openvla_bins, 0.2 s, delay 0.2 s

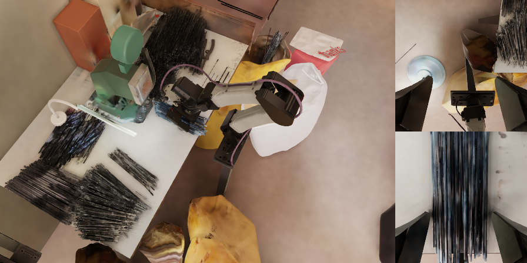R -46 -50 1248, -46 17 87, 44 -81 39, 87. L -406 325 731, -42 19 89, 45 -80 39, 87. Camera 1121, 0 -43 -90

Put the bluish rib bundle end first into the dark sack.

128 130 131 128 128 128 255 128 128 128 128 128 128 255
